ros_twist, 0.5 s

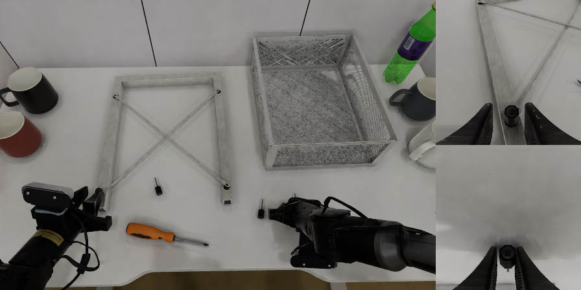R 250 -173 16, 50 -4 -87, 7 100 0, 12. L 275 254 66, 85 -16 -50, -19 -98 -1, 25. Camera 20 4 643, 54 -1 -84, -3 -100 0

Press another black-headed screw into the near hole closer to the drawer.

right_twist: {linear: {x: -0.006, y: 0.061, z: 0.124}, angular: {x: 0.52, y: 0.08, z: -0.38}}
right_gripper: {position: 0.000}
left_twist: {linear: {x: 0.000, y: -0.102, z: 0.031}, angular: {x: 0.98, y: 0.19, z: -0.99}}
left_gripper: {position: 0.026}
